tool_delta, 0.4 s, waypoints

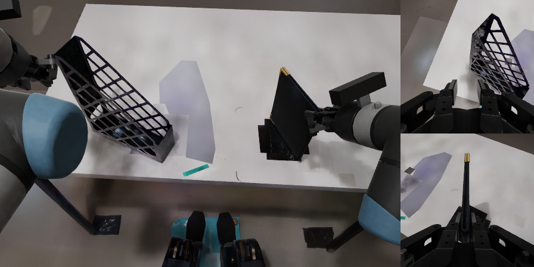R 253 531 395, -24 70 67, 91 -7 41, 12. L -307 415 385, -10 88 46, 97 0 22, 30. Camera 762, 0 84 54, 100 0 0

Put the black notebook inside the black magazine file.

R538458486513505415488 L500500500500500500500
